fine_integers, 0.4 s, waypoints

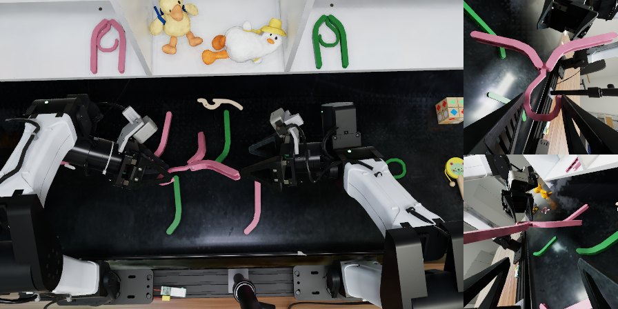R 242 -61 139, 3 96 -27, 68 -22 -70, 86. L 219 110 150, -19 -88 -44, -55 -27 79, 46. Camera 67 -9 891, 24 -2 -97, -2 -100 1
24159,-6148,13923,-17546,-6696,-5529,8554,21937,11011,14965,18982,-7132,1863,4617

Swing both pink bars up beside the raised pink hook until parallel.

24754,-3258,14009,-15253,-11008,-5020,8564,22159,12294,13007,18392,-10844,3959,0
